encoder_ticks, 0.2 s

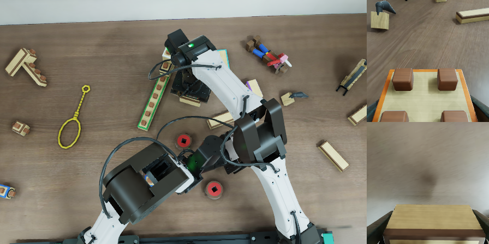R joints 29 143 132 -77 0 49, 426 -9 53, 1 0 -100, -34 -94 -1, 63. L joints -53 124 46 56 16 7, 269 -170 34, 34 -87 -36, -93 -36 -1, 63. Camera 29 31 896, 35 -1 -94, -3 -100 0
2376,3677,3547,1170,2052,2608,63,1442,3456,2567,2688,2227,2127,63

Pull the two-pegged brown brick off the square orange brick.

2370,3687,3535,1206,2054,2592,23,1443,3512,2598,2718,2258,2131,23
